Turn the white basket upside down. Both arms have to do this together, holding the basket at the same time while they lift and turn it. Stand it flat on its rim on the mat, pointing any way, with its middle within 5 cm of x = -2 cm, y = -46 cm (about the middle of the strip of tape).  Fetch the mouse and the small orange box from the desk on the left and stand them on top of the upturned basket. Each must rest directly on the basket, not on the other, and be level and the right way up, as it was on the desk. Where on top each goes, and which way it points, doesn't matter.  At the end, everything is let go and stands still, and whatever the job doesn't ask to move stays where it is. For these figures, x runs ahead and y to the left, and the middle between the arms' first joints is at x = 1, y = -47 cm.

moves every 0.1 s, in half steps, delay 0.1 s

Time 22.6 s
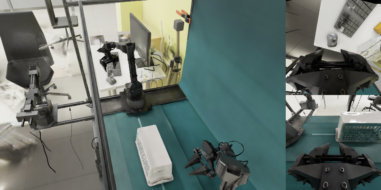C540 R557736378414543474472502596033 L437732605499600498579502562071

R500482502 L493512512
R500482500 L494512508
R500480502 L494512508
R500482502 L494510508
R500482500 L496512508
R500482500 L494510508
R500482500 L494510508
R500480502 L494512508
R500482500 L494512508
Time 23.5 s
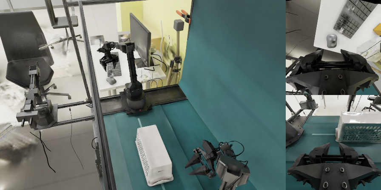C540 R557735378414543474472501596033 L436732606499600498579502562071

R500486500 L496512508
R500488500 L496512508
R500488500 L496510508
R500488500 L496512508
R500488500 L496510508
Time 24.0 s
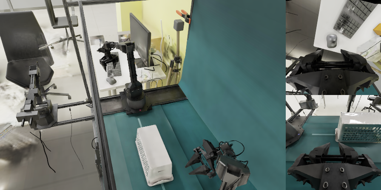C540 R557735378414544474472501596033 L436732606499600498579502562071

R500488500 L494508506
R500488500 L496504504
R500488500 L498504502
R500488500
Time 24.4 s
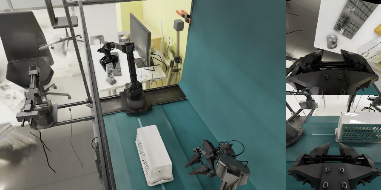C540 R557735378414544474472501596033 L436734607498600498579503561071

R500488500
R500488500
R500488500
R500488500
R500488500
R500490500
R500494500
hold
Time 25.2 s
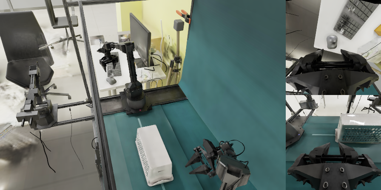C540 R557733378414544475472500596033 L436734607498600498579503561071

hold
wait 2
L504520494
L507538488
L509564482
